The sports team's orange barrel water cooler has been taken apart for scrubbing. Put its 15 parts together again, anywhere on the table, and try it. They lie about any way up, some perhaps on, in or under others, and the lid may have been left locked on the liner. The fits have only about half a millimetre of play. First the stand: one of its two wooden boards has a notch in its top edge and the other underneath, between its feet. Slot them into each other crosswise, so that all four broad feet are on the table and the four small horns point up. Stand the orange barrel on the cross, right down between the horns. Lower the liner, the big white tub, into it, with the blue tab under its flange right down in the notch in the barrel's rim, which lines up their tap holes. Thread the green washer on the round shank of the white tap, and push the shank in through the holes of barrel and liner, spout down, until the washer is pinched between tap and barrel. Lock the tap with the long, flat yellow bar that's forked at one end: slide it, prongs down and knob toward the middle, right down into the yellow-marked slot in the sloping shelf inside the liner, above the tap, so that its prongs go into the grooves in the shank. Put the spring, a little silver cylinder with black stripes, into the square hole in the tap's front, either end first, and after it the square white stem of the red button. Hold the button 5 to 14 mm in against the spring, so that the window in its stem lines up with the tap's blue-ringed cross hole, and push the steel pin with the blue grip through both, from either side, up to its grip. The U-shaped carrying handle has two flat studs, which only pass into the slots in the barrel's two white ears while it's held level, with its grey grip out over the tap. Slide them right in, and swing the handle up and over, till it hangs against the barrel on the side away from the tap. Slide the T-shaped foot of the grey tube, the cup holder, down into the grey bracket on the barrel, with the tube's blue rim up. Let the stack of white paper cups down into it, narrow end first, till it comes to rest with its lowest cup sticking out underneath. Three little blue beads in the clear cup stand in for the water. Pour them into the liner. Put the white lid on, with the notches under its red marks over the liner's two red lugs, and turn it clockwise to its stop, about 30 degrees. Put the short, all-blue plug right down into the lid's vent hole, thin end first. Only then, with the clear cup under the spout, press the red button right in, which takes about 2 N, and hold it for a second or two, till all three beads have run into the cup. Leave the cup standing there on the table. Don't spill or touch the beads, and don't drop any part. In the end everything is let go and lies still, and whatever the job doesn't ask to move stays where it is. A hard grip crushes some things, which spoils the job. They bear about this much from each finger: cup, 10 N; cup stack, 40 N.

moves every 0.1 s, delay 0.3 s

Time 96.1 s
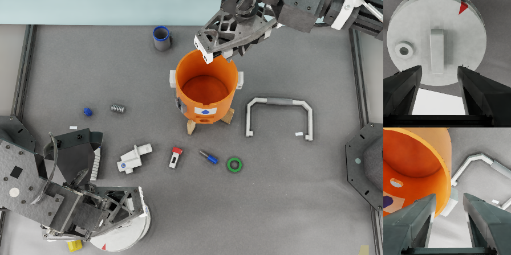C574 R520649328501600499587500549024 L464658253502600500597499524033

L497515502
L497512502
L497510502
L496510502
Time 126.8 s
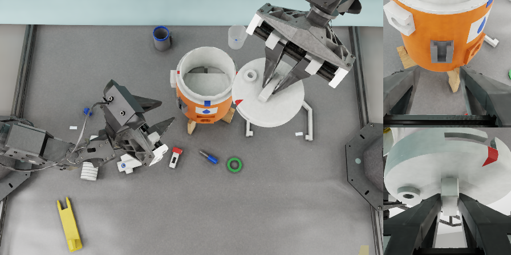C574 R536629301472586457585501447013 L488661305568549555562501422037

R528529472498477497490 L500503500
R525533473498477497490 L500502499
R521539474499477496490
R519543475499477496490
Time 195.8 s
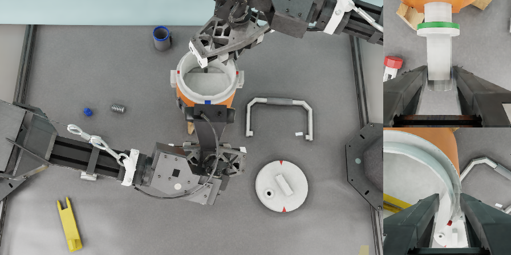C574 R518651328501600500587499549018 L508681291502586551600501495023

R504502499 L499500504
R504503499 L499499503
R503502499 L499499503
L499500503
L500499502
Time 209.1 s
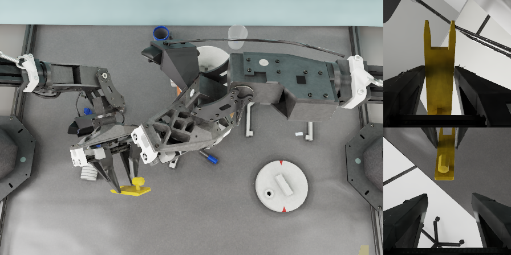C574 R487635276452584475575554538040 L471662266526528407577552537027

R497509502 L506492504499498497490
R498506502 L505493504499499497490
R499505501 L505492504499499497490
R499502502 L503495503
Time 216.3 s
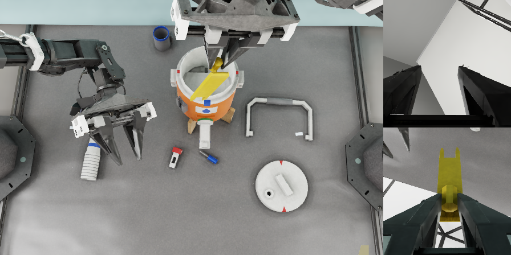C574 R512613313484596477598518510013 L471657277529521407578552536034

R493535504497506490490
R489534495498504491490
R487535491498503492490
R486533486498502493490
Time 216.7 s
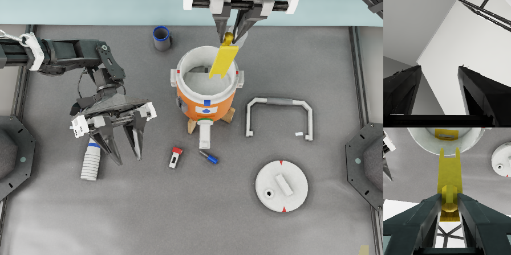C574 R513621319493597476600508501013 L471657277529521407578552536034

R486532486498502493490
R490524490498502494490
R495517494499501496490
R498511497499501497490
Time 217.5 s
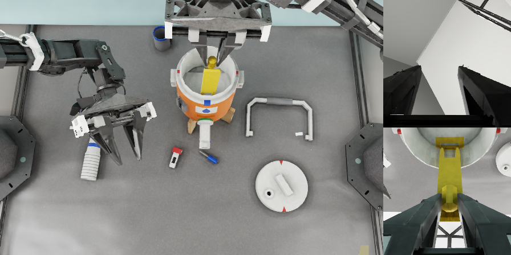C574 R509631316498597475600501498013 L471657277529521407578552536034

R498503498
hold
hold
hold
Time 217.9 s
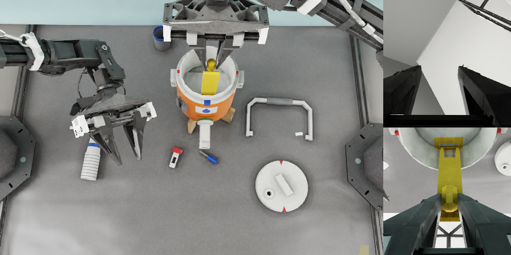C574 R508632315500597474600499498013 L471657277529521407578552536034

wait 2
R500502501
R499505501499500500490
R499506501
R500506500
R501504501
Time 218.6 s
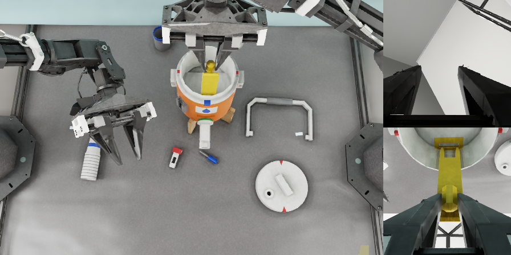C574 R508633315500597474600499498013 L471657277529521407578552536034

R501504501
R502504501
R501503501
R501502500
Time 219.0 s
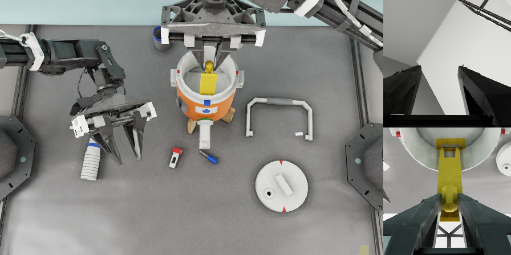C574 R508634315500596474600499498013 L471657277529521407578552536034

R501501501
R501501502
hold
hold
hold
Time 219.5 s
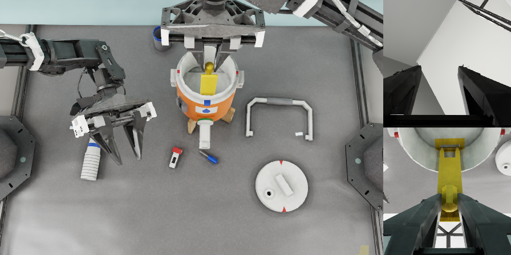C574 R508634315501596473600499498013 L471657277529521407578552536034

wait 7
R500500499
hold
hold
hold
hold
hold
R500499500499500501490
R500505499
R500509500
R500515501
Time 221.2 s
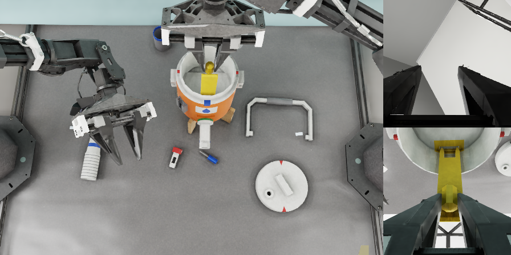C574 R508635315501596473600499498013 L471657277529521407578552536034

R501520500
R501523501
R501522501
R501516501
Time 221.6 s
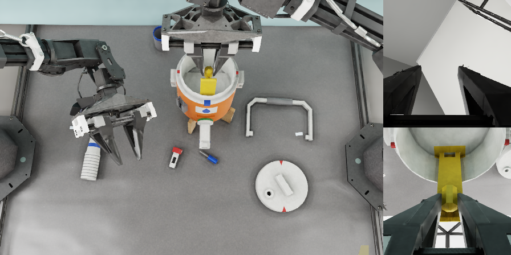C574 R508641315501596472600498498013 L471657277529521407578552536034

R500512501
R501509501
R500509501
R501507502
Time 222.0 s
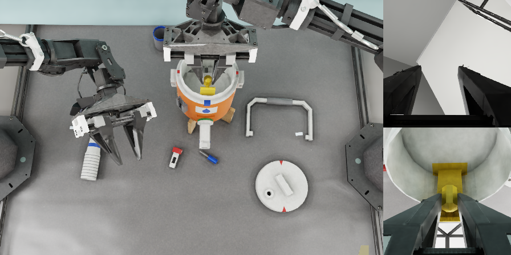C574 R508649315501596472600498498013 L471657277529521407578552536034

R501505501
R501502501
R501502501
R501503501
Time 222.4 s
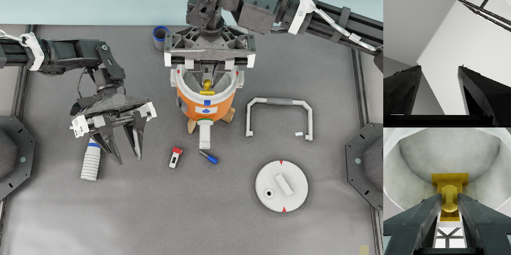C574 R508653315501596472600498498013 L471657277529521407578552536034

R500504501
R500502502
R500502502
R500502501
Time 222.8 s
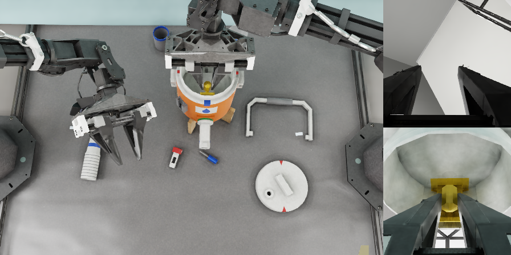C574 R508654315500596472600499498013 L471657277529521407578552536034

R500502502
R500502502
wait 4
R500501500500501499522
R500501500500500499522
R500501500500500499516
hold
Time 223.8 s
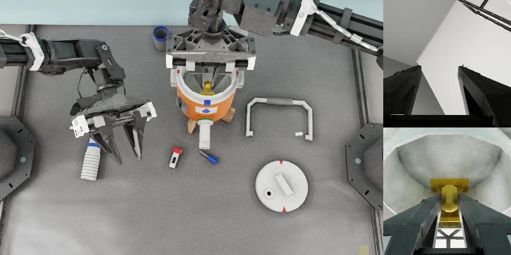C574 R508654315500596472600500498017 L471657277529521407578552536034

hold
hold
hold
R499498499
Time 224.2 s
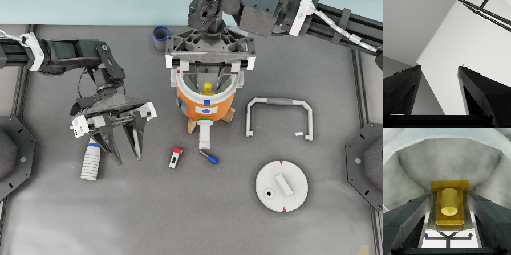C574 R508655315501596472600499498033 L471657277529521407578552536034

hold
R498499500
hold
hold
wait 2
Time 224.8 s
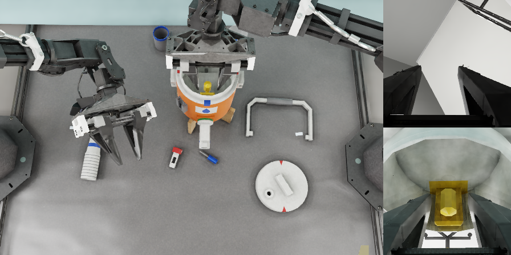C574 R508655315501596472600498498033 L471657277529521407578552536034

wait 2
R500490502 L494509512509496504507
R500480506 L487518524517492508507
R502474508 L479528539526487512505
R502472510 L475534546531485515500
R502482508 L472538549534484516500
R502492506 L471538549534484516500
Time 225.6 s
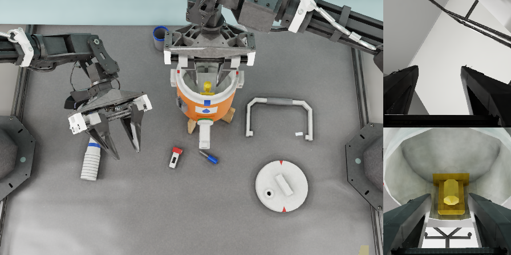C574 R508649316501596472600499499033 L468662285534539415571549551041

R501498503 L470540550534484516500
R501500502 L470540550534484517500
R501500502 L471537549533485516500
R501499502 L472535547532487515500
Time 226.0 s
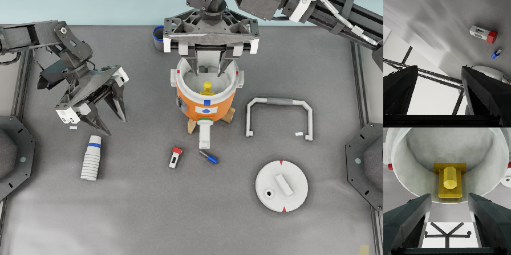C574 R508645317501596472600499499033 L457675305537579452546529584041

R501500502 L481534533524491511500
L489532521517496508500
L495523508508499505500
L497515502503501503500
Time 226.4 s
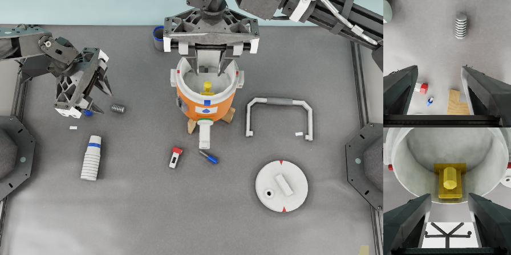C574 R508644318501596472600499498033 L450686320529595488527504596041

L497509499
L497508497
L497508497
L497507497
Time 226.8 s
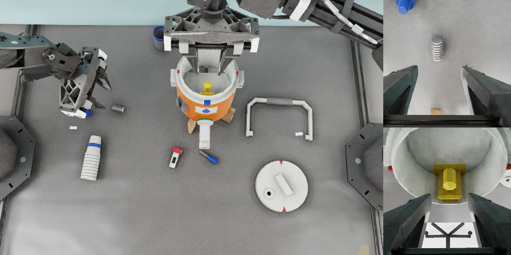C574 R508644318501596472600499498033 L450688322528596493526499597041

L498505498
L499503499
L499502499
hold
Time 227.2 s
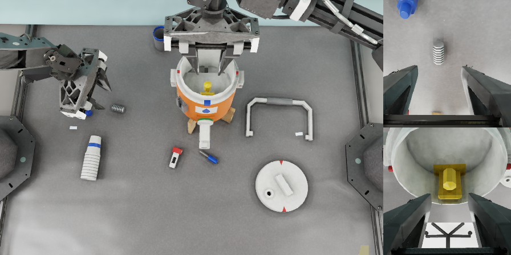C574 R508644318501596472600499498033 L449690321527596493527500596041

hold
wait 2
L502512499500500501490
L503524499500500501490
L505526499500500500494
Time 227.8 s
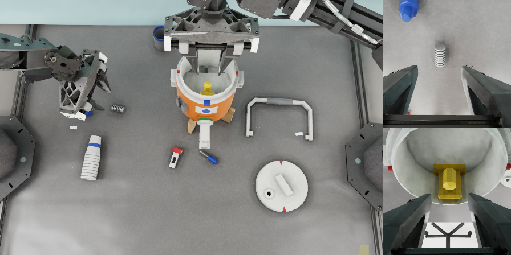C574 R508644318501596472600499498033 L449690321526596493527500596041

L505524499
L504516499
L503511499
L501505499
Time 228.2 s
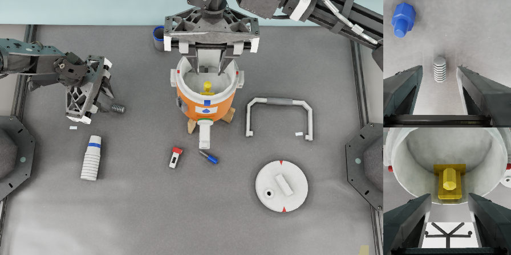C574 R508644318501596472600499498033 L450698321525596493527500596032

hold
hold
hold
L500500500500500500469
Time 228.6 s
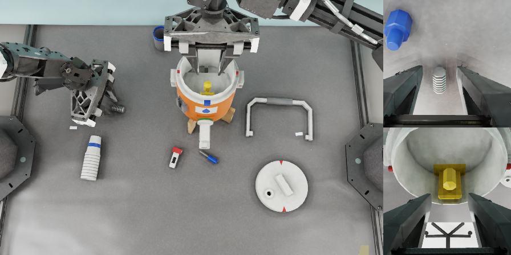C574 R508644318501596472600499498033 L451701321526596493527500596032

L500500500500500500469
L500500500500500500483
L500499501500500500490
L500500500500500500490
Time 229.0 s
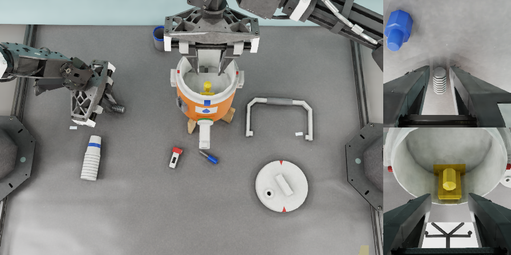C574 R508645318501596472600499498033 L451701320526596493527500596011

L500500500500500500490
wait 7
R513496496503501507500 L501488500502504500490
R525493491506502514500 L502477499504509501490
R534487489509502520500 L507475497509522501490
R538487489509502521500 L512479496513532501490
R540489487509502520500 L514484495515538501490
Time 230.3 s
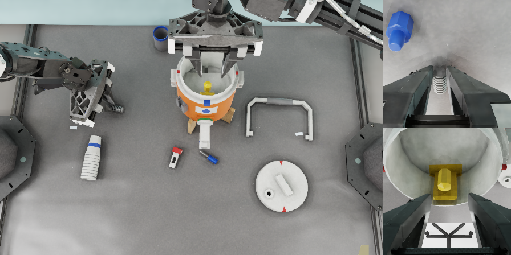C574 R514644316491597476600508496033 L450698320523597493535498594011

R540490488509503520500 L516484495516540501490
R539492487509502520500 L518484493517540501490
R538493488508502520500 L520484492516540501490
R534495489507502518500 L523484490516540501490
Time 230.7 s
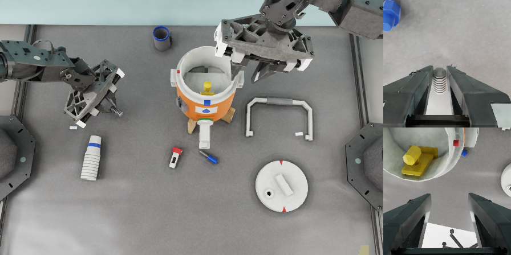C574 R528638311466593487594533496033 L453694317518598500573487567011

R529497491506502516500 L525484489516540501490
R516501496504501509500 L527485487516540502490
R505503499502500503500 L527486485516540503490
R499506501 L528487484516540503490
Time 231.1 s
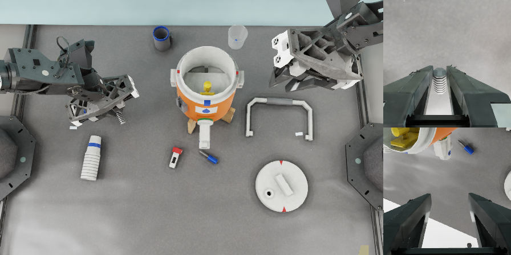C574 R540634307446584496584554498033 L459690312517598509596481521011

R497506502 L529488484516540503490
R497506502 L531488484516540503490
R497506502 L532487482516540503490
R497505502 L533487481517540503490
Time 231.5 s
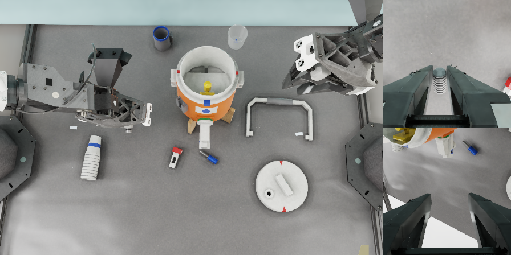C574 R542634306444583497583556498033 L467687306519596518594488469011

R498503501 L533488481517539503490
R499502501 L533488480517539503490
L534487480517539503490
L533488480518538503490
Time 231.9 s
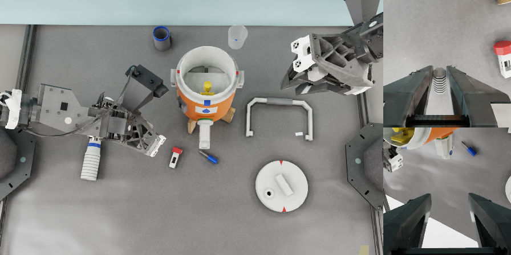C574 R541636307445583497584555498033 L477685299524593527567504426011

L533488480518538503490
L533489479518538503490
L533488479518538502490
L532489480519538502490
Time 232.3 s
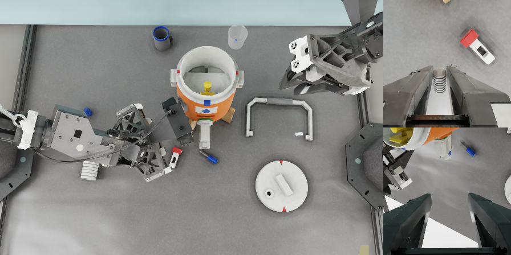C574 R541636307445584497584555498033 L485683293531590532530523407011

L531489480519538502490
L529490481519537502490
L529490481519537501490
L528491483520536501490
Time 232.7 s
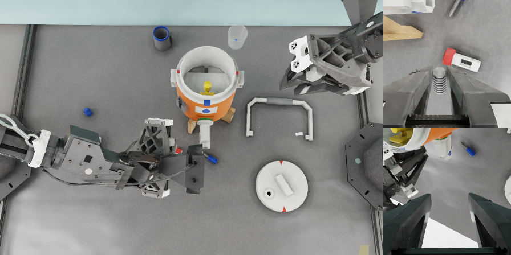C574 R541636307445584497584555498033 L494682287541584535482545412011

L526492483521536501490
L523493484521536500490
L521493485521536500490
L516497488521534500490
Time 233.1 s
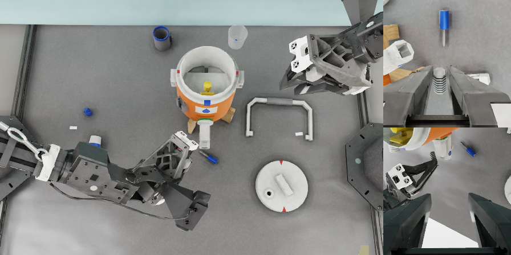C574 R541636307445584497584555498033 L502682282554577534441563449011

L512499490521532500490
L509499499515523500490
L506498507510516500490
L504496508505508499490
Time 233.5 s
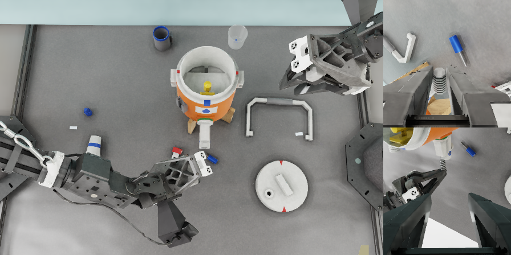C574 R541636307445584497584555498033 L507683278565570528428569494011

L503495507502502499490
L502494502
L502494500
L502493500
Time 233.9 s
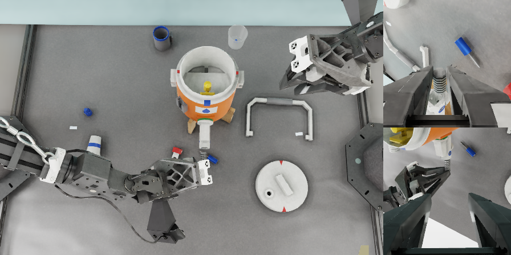C574 R541636307445584497584555498033 L507684280567569526427568507011

L502494499
L502494500
L502494500
L502494499
L502494499
L502495499
L502496500
L501497500
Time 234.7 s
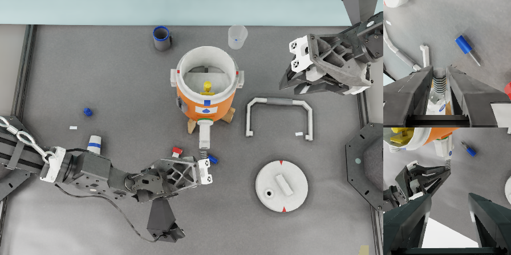C574 R541636307445584497584555498033 L507683280568569526428569507011

L501498500
hold
hold
hold
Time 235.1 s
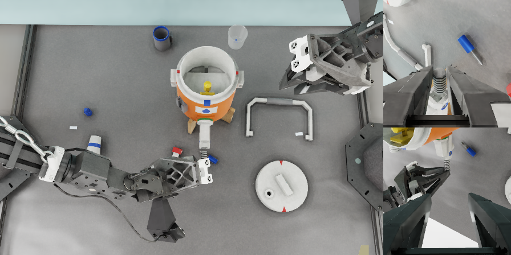C574 R541636307445584497584555498033 L508682280568568526428569506011

hold
L500500503
L500500507
L500500508
L500501507
L499501504
L498503501
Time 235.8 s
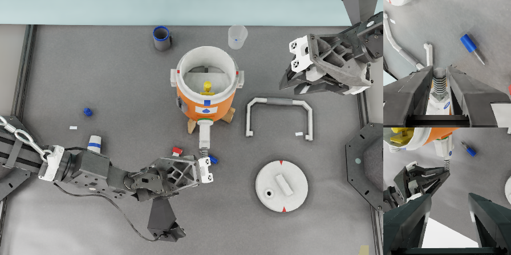C574 R541636307445584497584555498033 L508682281569568526429570505011

L499502501
L499502501
L499502501
L499502501
L499502501
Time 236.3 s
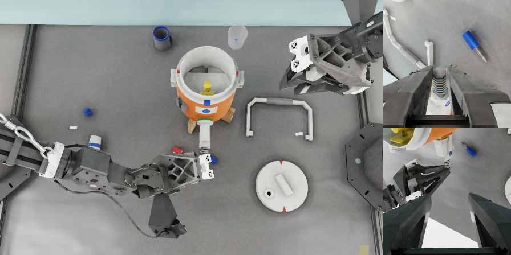C574 R541636307445584497584555498033 L508681282569568526429570506011

L499502501
L498502501
L499502501
L499502500
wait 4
L499501500500501499490
hold
L499500503
L500498506
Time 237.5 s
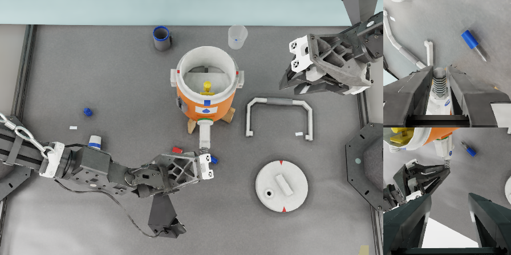C574 R541636307445584497584555498033 L508682282569568526429570507011

L500499509
L499500511
L500498511
L500498510
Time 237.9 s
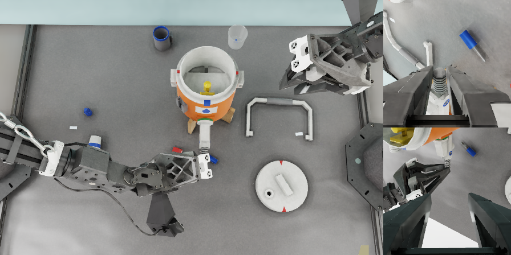C574 R541636307445584497584555498033 L508682283569568525429570507011

L499499507
L499500506
L499500505
hold
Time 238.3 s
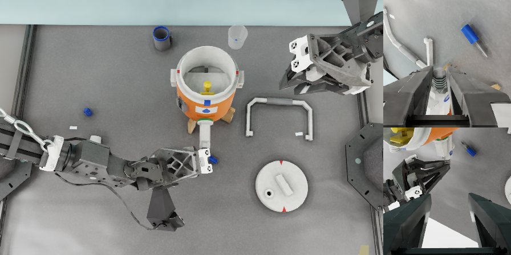C574 R541636307445584497584555498033 L508682285569568525429570507011

hold
hold
hold
hold
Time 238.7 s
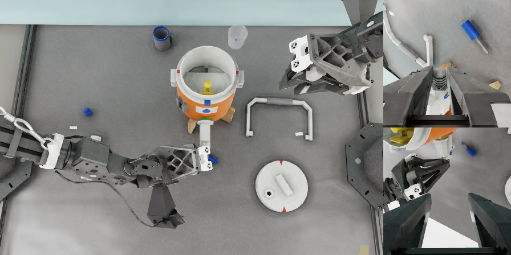C574 R541636307445584497584555498033 L508682286569567525429570507011

hold
L500500501500500500514
L499500500500500501508
hold
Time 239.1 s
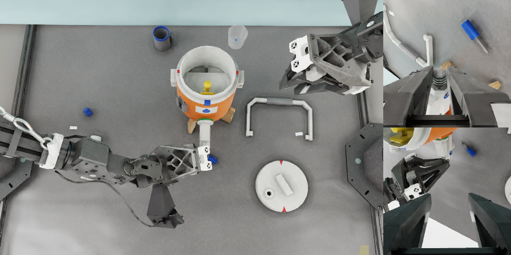C574 R541636307445584497584555498033 L508682286569567526429570507012

hold
L501498498
L501499498
L501498498
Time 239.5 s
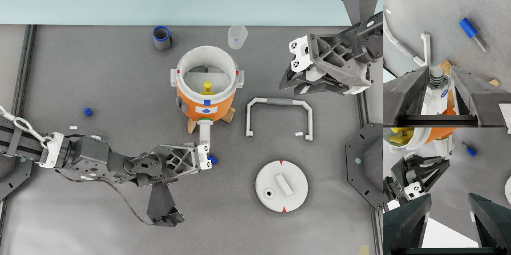C574 R541636307445584497584555498033 L508682287569568526428570506019

L501499499
L501499499
L501498499
L501499499
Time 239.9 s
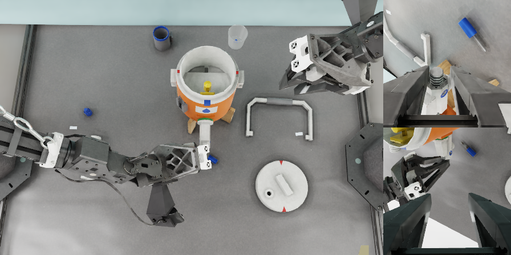C574 R541636307445584497584555498033 L508682287569568526428570507019

L501499499
L501499499
L501499499
L501499499
L501499499
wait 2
R489504494503504494508 L492491496
R479508489506508487508 L483483493
R464518479508507485505 L468475492
R457527476509507484500 L458473493
R454535477509506486500 L449470497
R453539477508506487500 L443470501
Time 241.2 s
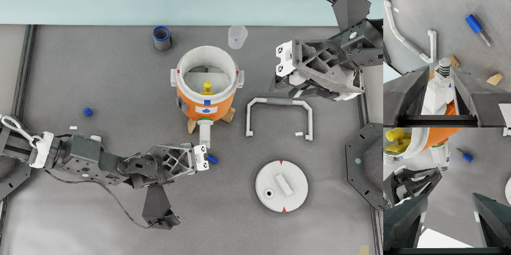C574 R533640303458591506590542491041 L502674284570567526430571507019

R454540478507506488500 L440471503
R455541477507505488500 L439472504
R456541477507505489500 L441474503
R456542478507506489500 L443476503500499503500
